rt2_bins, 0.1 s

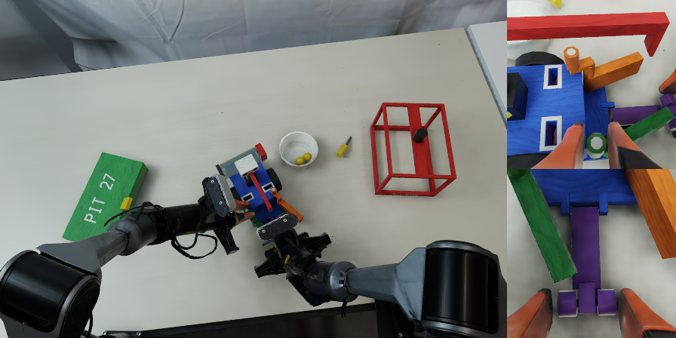R 172 -66 22, 45 8 -89, 30 -95 7, 38. L 247 10 78, 20 -79 -58, -97 -25 1, 12. Camera 9 -5 867, 39 -1 -92, -12 -99 -4

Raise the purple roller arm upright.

0 128 128 128 128 128 128 111 129 126 130 128 128 128 238
